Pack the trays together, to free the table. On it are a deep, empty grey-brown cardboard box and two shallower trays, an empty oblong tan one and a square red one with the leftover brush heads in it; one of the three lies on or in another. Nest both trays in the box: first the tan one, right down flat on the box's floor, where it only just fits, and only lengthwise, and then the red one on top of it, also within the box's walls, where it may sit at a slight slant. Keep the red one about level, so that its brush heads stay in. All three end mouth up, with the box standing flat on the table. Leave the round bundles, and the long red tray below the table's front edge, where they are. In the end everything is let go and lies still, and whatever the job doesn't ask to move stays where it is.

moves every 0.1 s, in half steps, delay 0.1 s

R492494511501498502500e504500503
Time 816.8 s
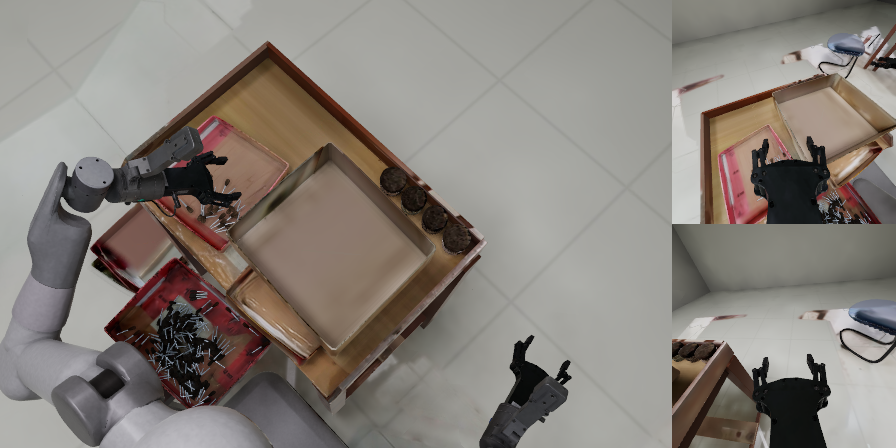C571 R601805289557526578580503440071e509801179 L453776365575558531539499408070e371777285

R471476543505490502500e513500511
R439450585510478501500e527498524
R406426619513466502500e542494536
R370406641513456502500e555490547
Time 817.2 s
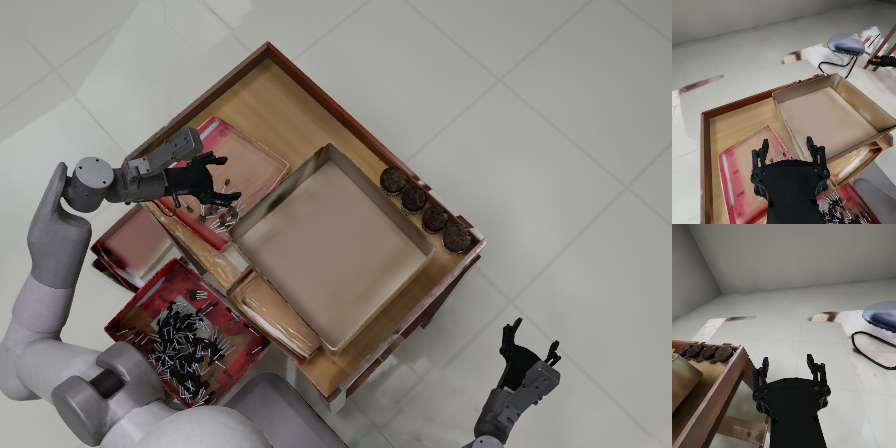C571 R592800301548524584586507449071e513800182 L453776365575558531539499408070e371777285

R334392647512448501500e564484554
R301390640509440500500e569476560
R274400620503436496500e574466565
R258418590498432492500e576458565
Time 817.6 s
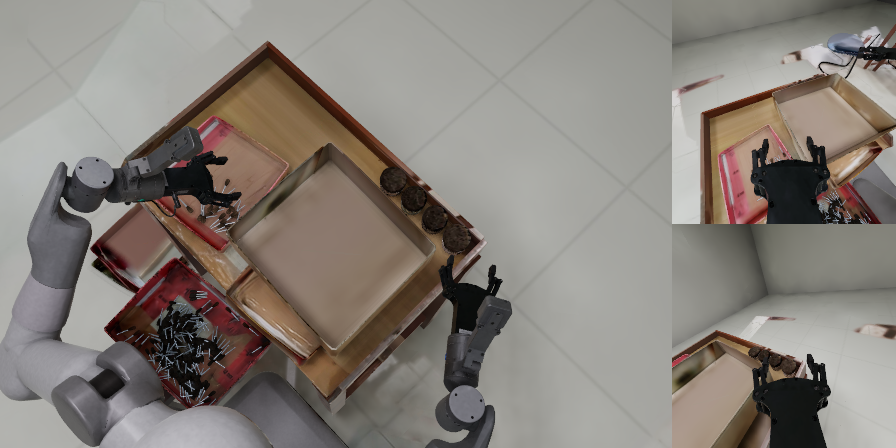C571 R562782326518519597597512479071e523798191 L453776365575558531539499408070e371777285

R254444554491432487500e576450564
R264478519484434484500e572442561
R282508488478438480500e567436557
R313540462473444476500e563432553
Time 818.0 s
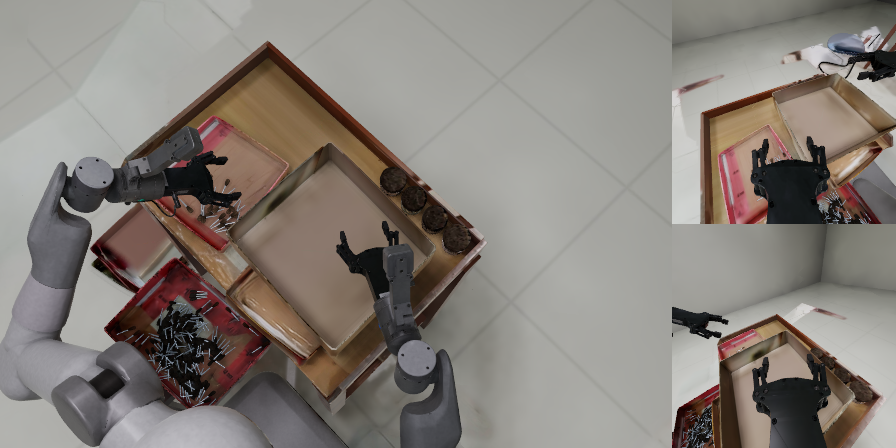C571 R507772338469528591595506531071e539787205 L453776365575558531539499408070e371777285

R351558444472452474500e556430545
R390572435470460473500e548434538
R425572434471468475500e540440531
R452564442477476478500e530448522
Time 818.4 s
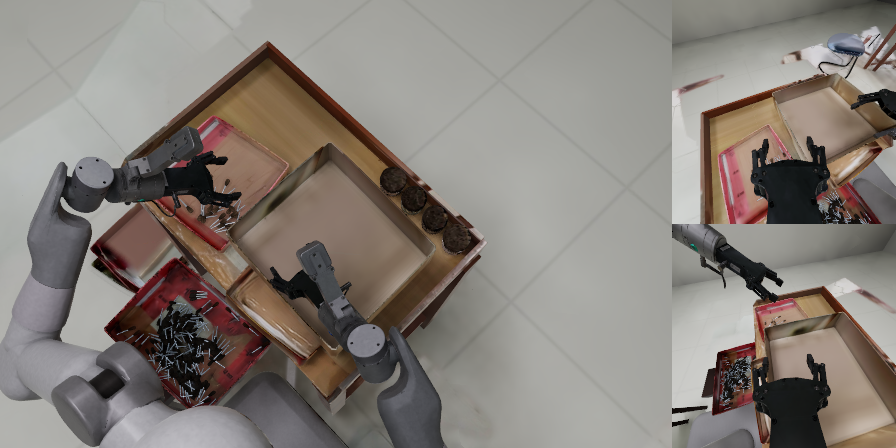C571 R479784326448551568581502559071e549774213 L453776365575558531539499408070e371777285

R475552454482482484500e524460514
R489532472488490491500e514476508
R501514488494498494500e506490503
R503504496
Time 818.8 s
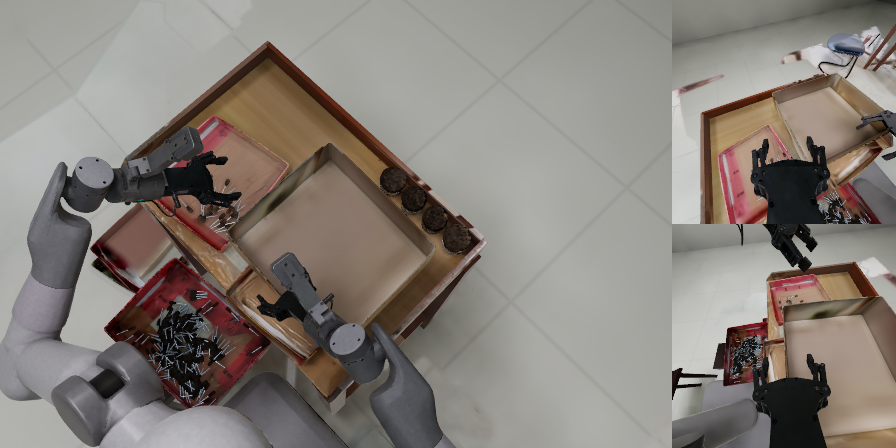C571 R473793318447563557574502567071e553768216 L453776365575558531539499408070e371777285

hold
hold
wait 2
R498508501500500500486
R496514502500500500486
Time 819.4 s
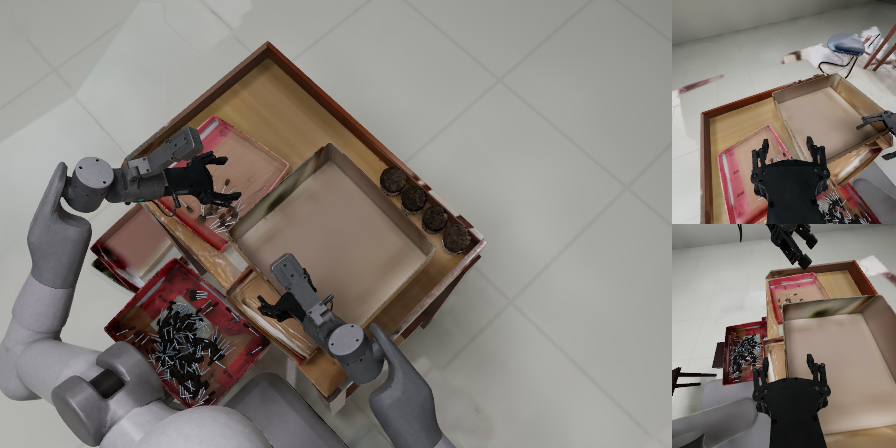C571 R473793318447564556574502567069e553767216 L453776365575558531539499408070e371777285

R496518502501500502476
R496520502501500502483
R496526500500500500477e506492499
R497532499498500501484e506492499
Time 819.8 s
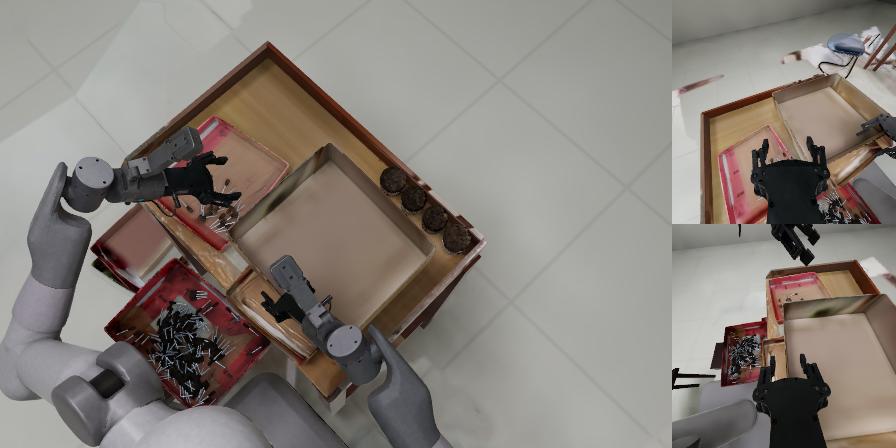C571 R472796318447563557574502567044e553768216 L453776365575558531539499408070e371777285

R503540501499500498489
R503546501
R499530498498500501468
R501512497498500501469
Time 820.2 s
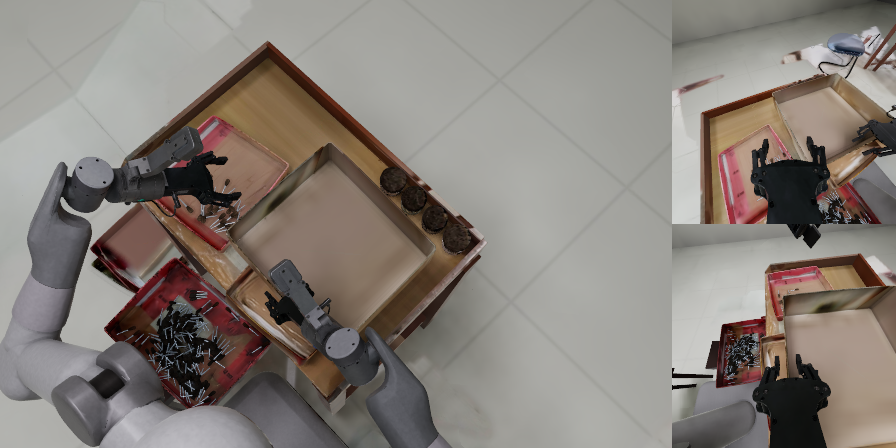C571 R472803318447563557574501567025e553768215 L453776365575558531539499408070e371777285

R501502502500500500480
hold
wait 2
R504482495
R509462491
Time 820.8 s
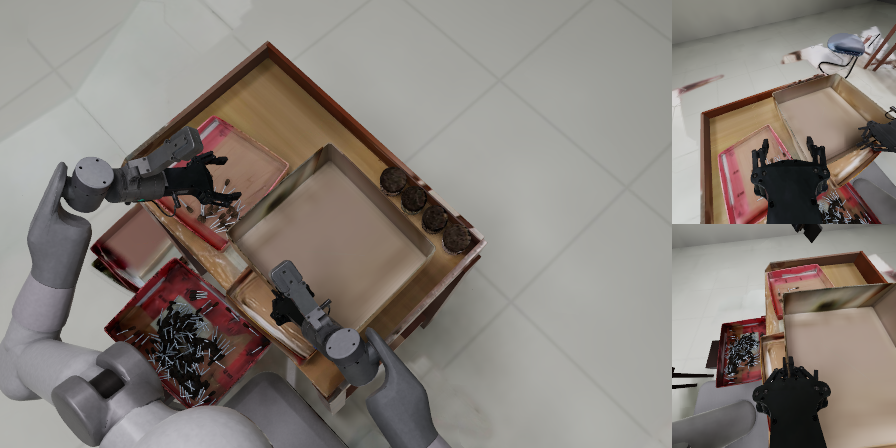C571 R472803318447563556574502567003e553768215 L453776365575558531539499408070e371777285

R513446491
R513440495
R508460498
R504480503
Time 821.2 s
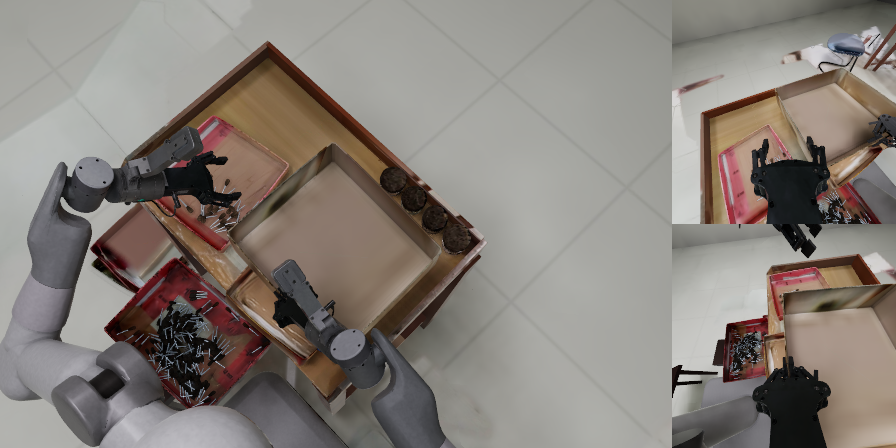C571 R474796316447564556574502567003e555766214 L453776365575558531539499408070e371777285

R502492504
R502492504
R501494502
R501494502
R501494502
R501494502
R501494502
R501494502
R501496502
hold
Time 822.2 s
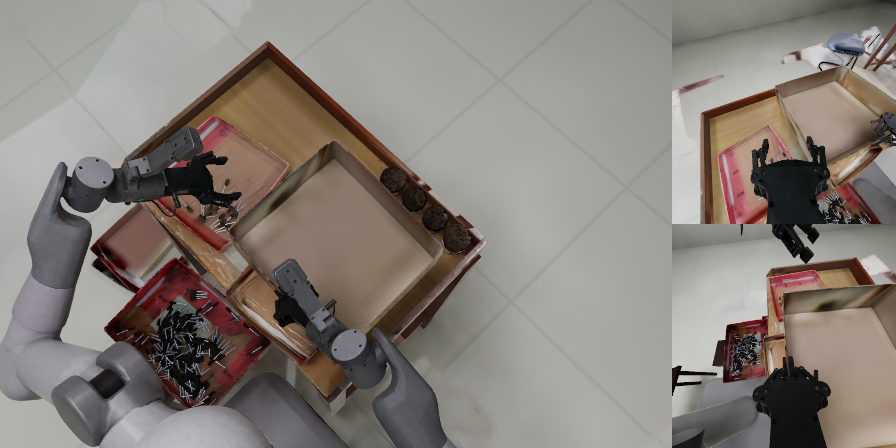C571 R474794316447564556574502567003e556765214 L453776365575558531539499408070e371777285

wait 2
R504498498e502500495
R520502491e512492484
R542506482e527482465
R567510468498500496498e538470448
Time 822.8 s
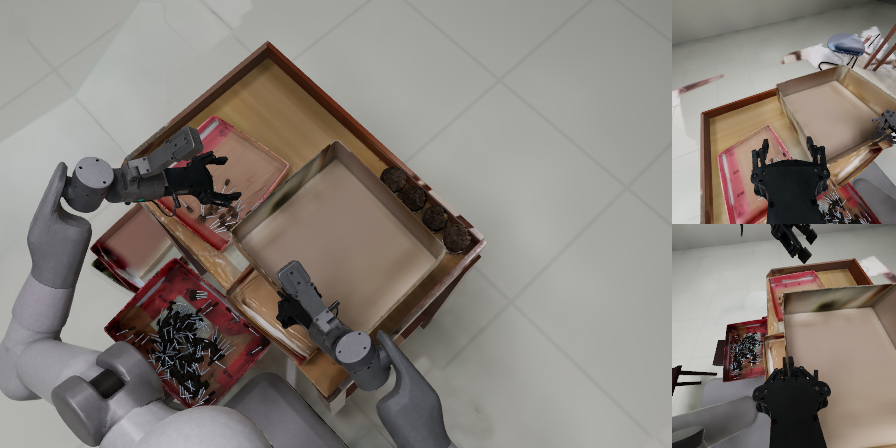C571 R477794315447563557574502567003e557764211 L453776365575558531539499408070e371777285

R583508455499500494498e543460433
R594504447499502494498e544452417
R602502436e541444403
R604496423498500496498e532438392
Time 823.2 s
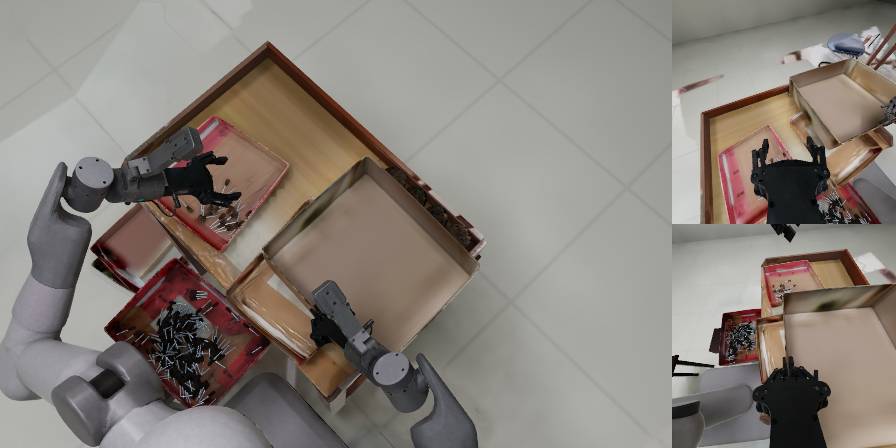C571 R493795306448565556574501567003e565756197 L453776365575558531539499408070e371777285

R604490411e523434383
R597482406e509434379
R588476402498502496498e495436378
R576472402e481442381
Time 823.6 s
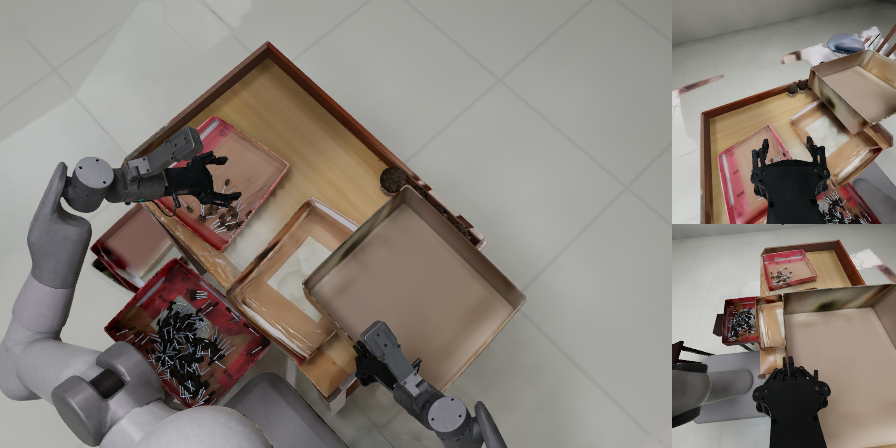C571 R512792288449566555573501568003e569743174 L453776365575558531539499408070e371777285

R562470405e468448386
R548470408502502499498e458456393
R534470416e453464405
R524474428503502501498e452472419
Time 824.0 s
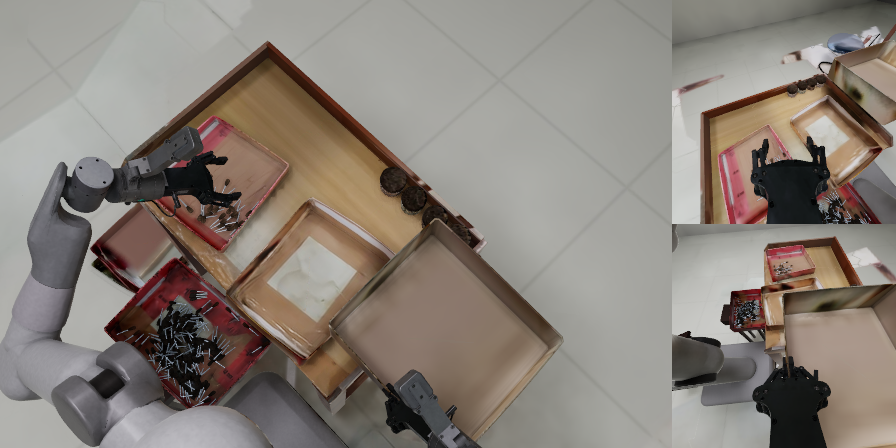C571 R523786268449566556574500568003e563734152 L453776365575558531539499408070e371777285

R516478441e457480437
R510486456501500502498e466488455
R505492475e479494475
R504498491e492496489
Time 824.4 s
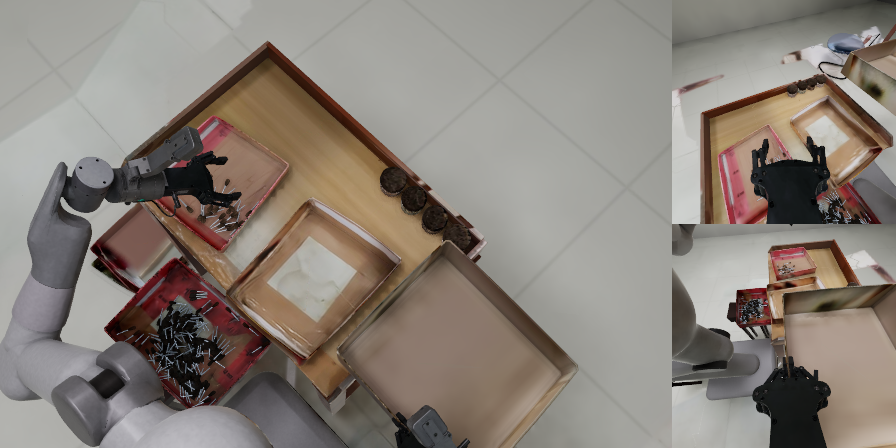C571 R526782258449564557574500568003e555730141 L453776365575558531539499408070e371777285

hold
hold
hold
hold
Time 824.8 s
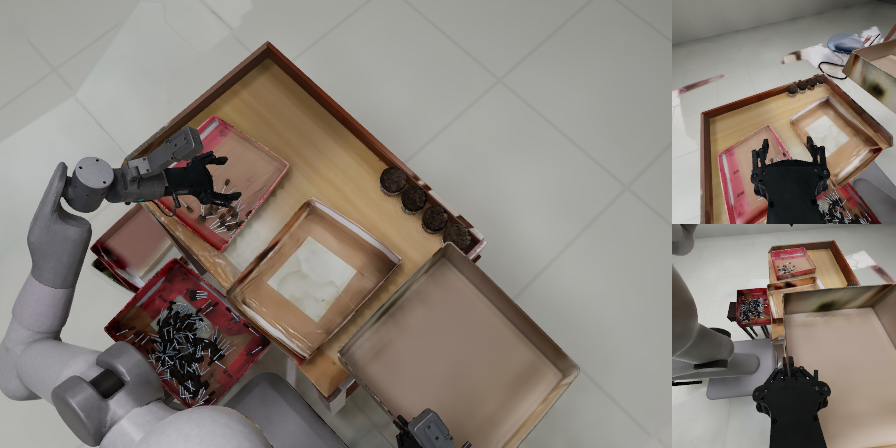C571 R526781257449564557574500568003e555730140 L453776365575558531539499408070e371777285

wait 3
L501502502e500500500
L504508503e501502497
L509516504501496502500e502504495
L515522506503494501500e501506493
L521530505503494501500e501506490
L523538505502492504500e501506490
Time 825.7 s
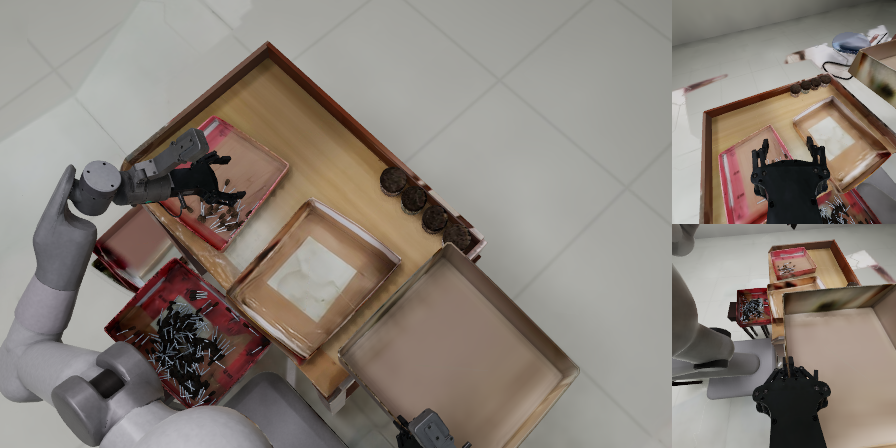C571 R526781257448564557574500568003e555730140 L455779366574558534542500409070e371778284

L526542502502492504500e503508489
L529544498501492502500e504510486
L530548497503490501500e505510484
L531548494504488503500e505510484
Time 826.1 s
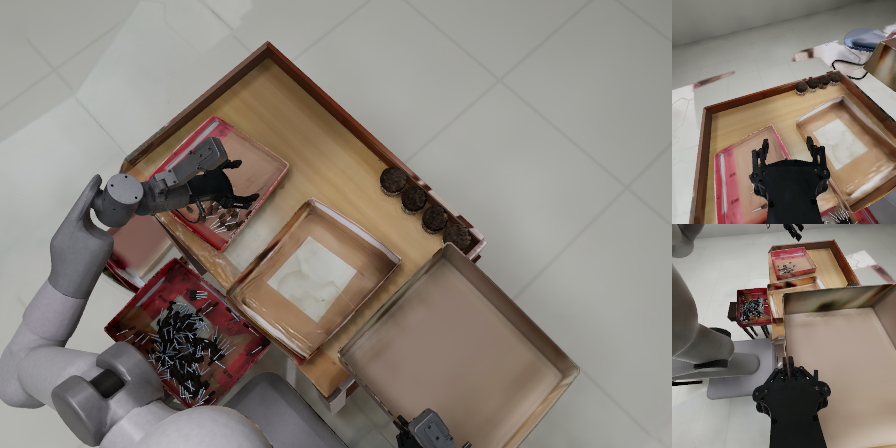C571 R526781257448564557574500568003e555730140 L460787368570558541549503413070e372780282

L533550489501486502500e505510484
L531548486501486502500e505510484
L529550482499486503500e505510484
L527548479498486501500e505510484
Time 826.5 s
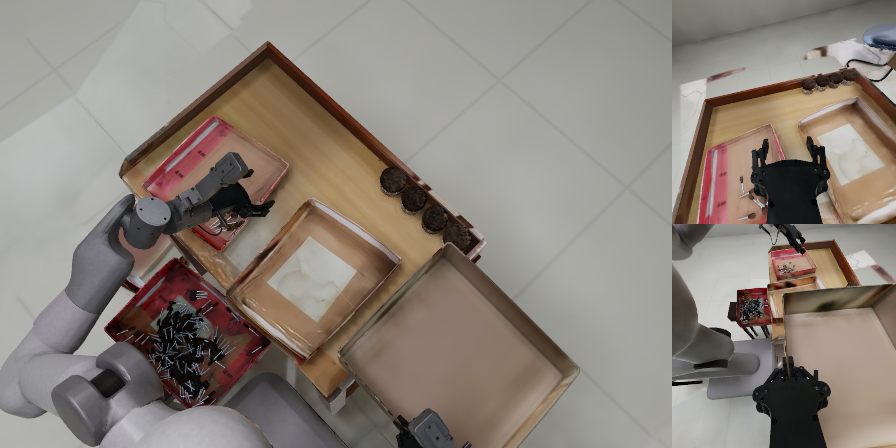C571 R526781257448564557574500568003e555730140 L465797367564559550558506419070e373782279

L525544475498486501500e506510481
L520544471496486502500e506510481
L519540467496486502500e504508482
L514538467496486502500e504508482
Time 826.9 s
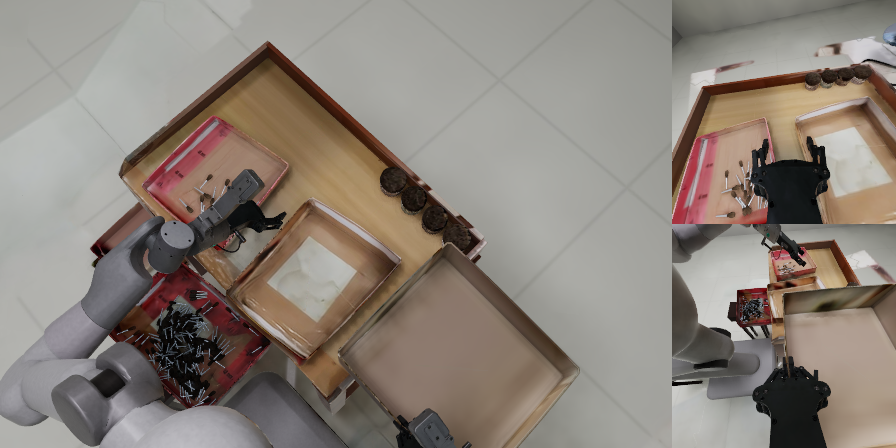C571 R526781257448564557574500568003e555730140 L469805363557560557567506426070e374784276

L511534467496488502500e504506482
L509530466496488502500e503506485
L505526468495490503500e504506486
L504522470495492503500e503504489
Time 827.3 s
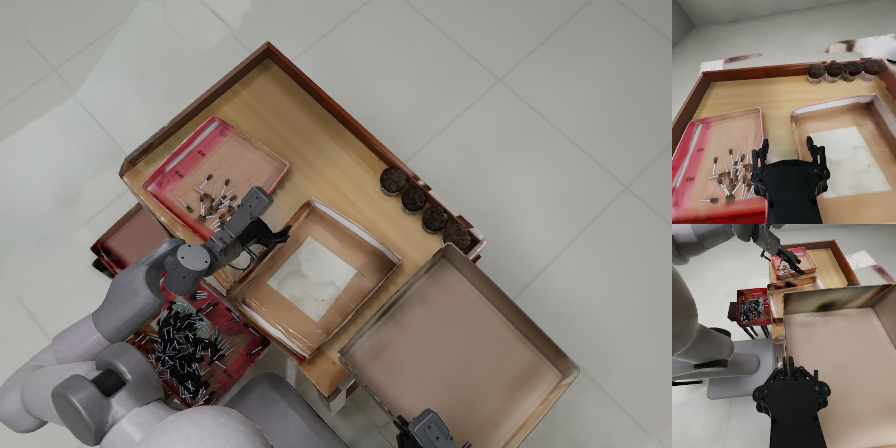C571 R526781257448564557574500568003e555730140 L471812358550562561574506433070e375785273

L503518476496492502500e501504490
L503514480e502502492
L502508487498498501500e502502495
L500504496e502502499
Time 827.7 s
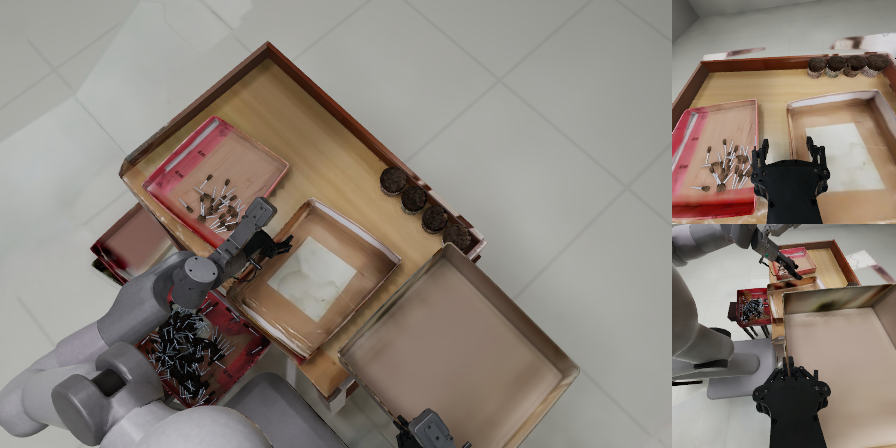C571 R526781257448564557574500568003e555730140 L471815354546564562577506437070e375785271

hold
hold
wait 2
L502508499499500498484
L502514499500500500484
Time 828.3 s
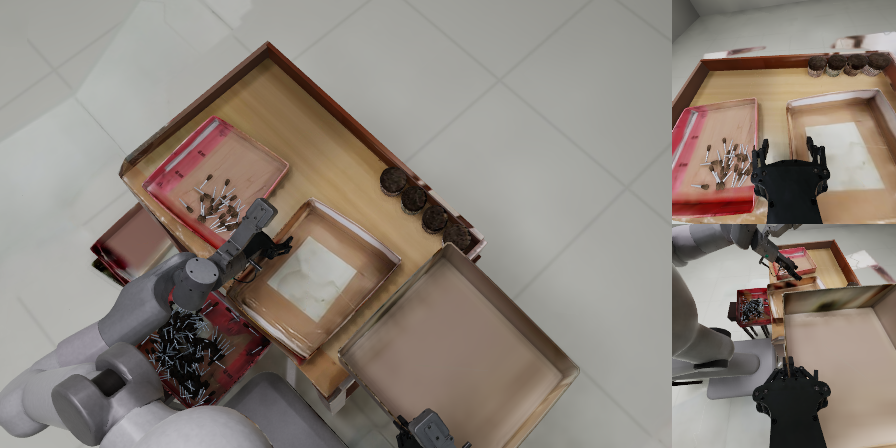C571 R526781257448564557574500568003e555730140 L471815353546564562577506437068e375786271

L499522498500500500474
L499524498500500500482
L497530499498500501479
L497530499498500501488
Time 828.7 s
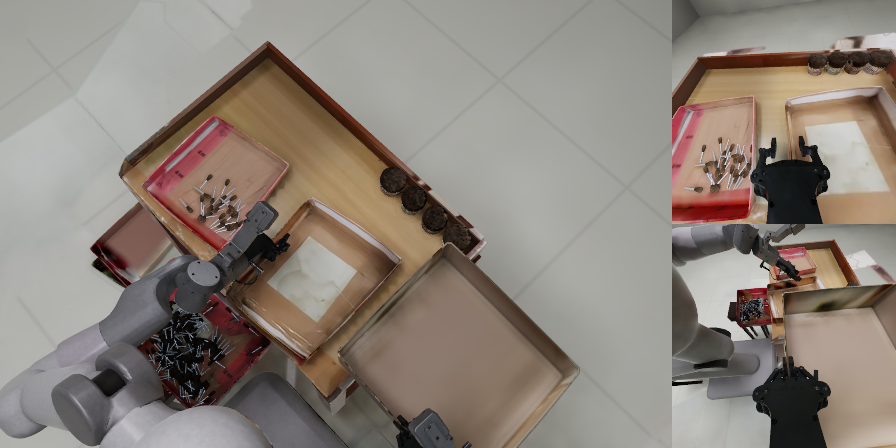C571 R526781257448564557574500568003e555730140 L471819353546564562577506437039e375785270

L497532499498500501493
L497534499e492492507
L497530499e492492507
L497518499501500502470
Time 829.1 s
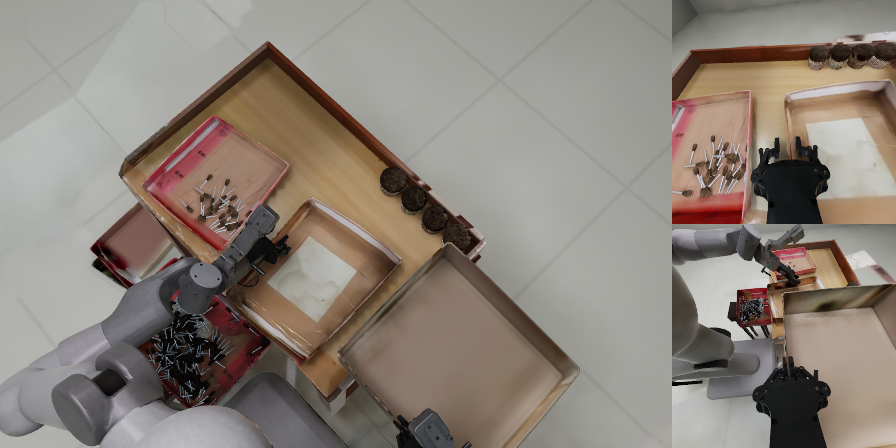C571 R526781257448564557574500568003e555730140 L471825353546564561577505437030e374785271

L497506499501500502470
L497502499500500500481
hold
hold
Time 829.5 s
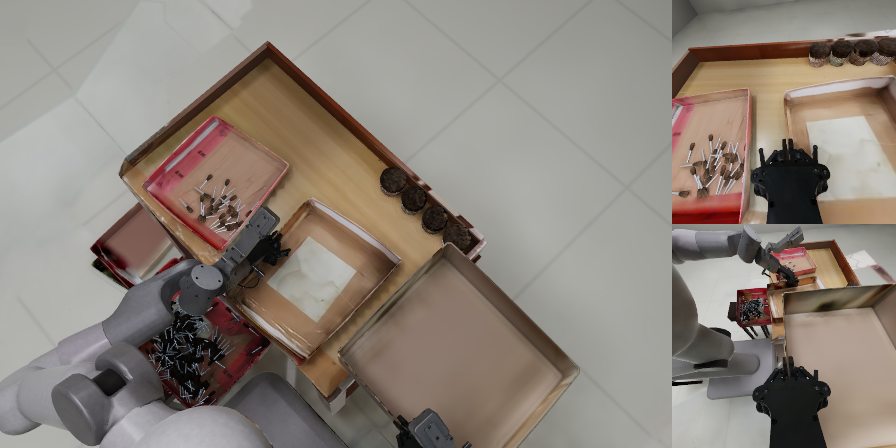C571 R526781257448564557574500568003e555730140 L471826353546564562577506437003e374784271

hold
L502490504500502500498
L506478506500506500498
L509470509500508500498
L510464510503506501498
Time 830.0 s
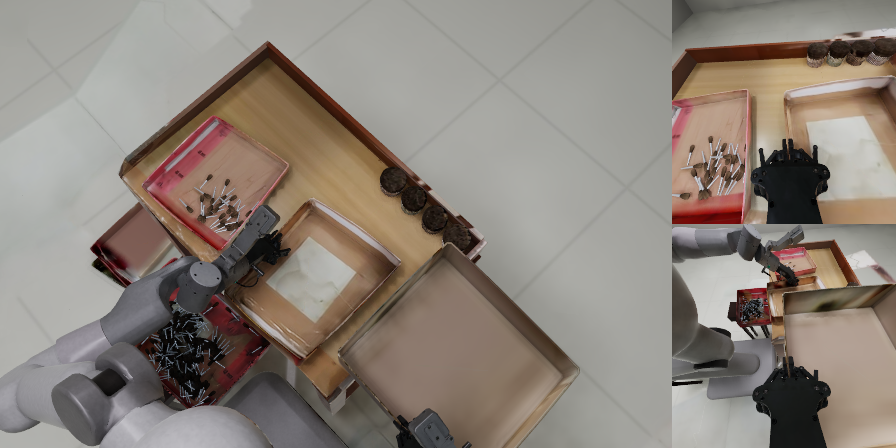C571 R526781257448564557574500568003e555730140 L472824353547565560575505435003e373783273

L511464512503506501498
L511464512502506499498
L508468511502506499498
L510468510502508499498
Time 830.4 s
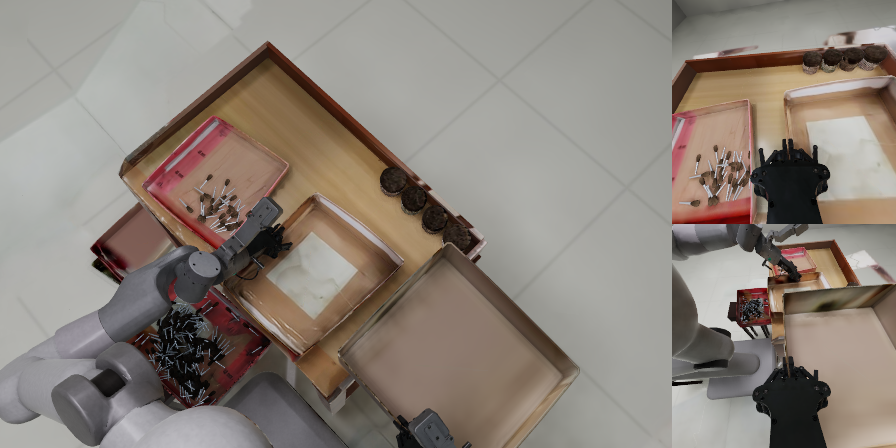C571 R526781257448564557574500568003e555730140 L473819355550565558572506431003e373783276

L510466510502508499498
L508464511502506499498
L510466510502506499498e490480533
L511466512502508499498e489474538
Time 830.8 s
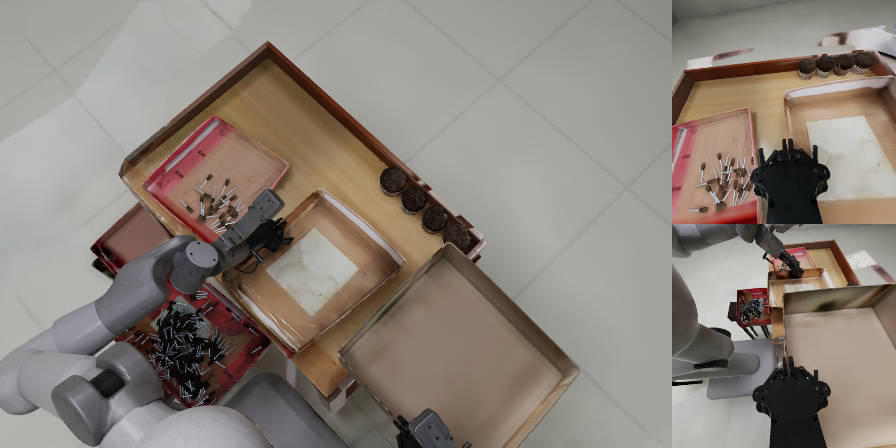C571 R526781257448564557574500568003e555730140 L475813356553565555569505428003e373781280

L509464513504508500498
L508468511502506499498
L506480506
L501490506e494490510
